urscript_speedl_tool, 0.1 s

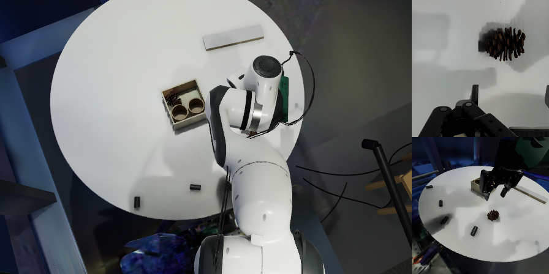R 126 1108 355, -6 100 -5, -10 -6 -99, 74. Camera 1212, 0 97 25, 100 0 0

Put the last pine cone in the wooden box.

speedl(in_tool([0.032, 0.012, -0.001, 0.08, 0.05, -0.14]), a=5)
rq_move(43)
